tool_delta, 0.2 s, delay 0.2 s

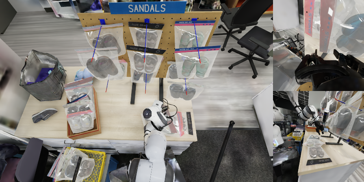R 148 1290 538, 42 81 40, -83 53 -19, 71. Camera 1447, -6 87 49, 100 6 0

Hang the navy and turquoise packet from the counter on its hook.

R498502543502501500501
